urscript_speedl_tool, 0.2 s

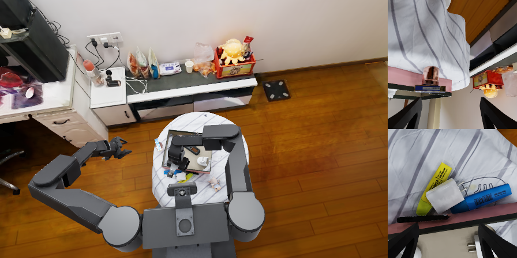R -95 1139 298, 2 97 -25, -93 11 35, 65. L -398 1123 423, 55 77 33, -52 0 85, 64. Camera 1238, -1 90 43, 100 1 0

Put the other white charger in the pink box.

speedl(in_tool([0.060, -0.024, 0.019, 0.41, -0.20, -0.95]), a=5) # right
rq_move(73) # right
speedl(in_tool([0.000, 0.000, 0.000, 0.00, 0.00, 0.00]), a=5) # left
rq_move(88) # left
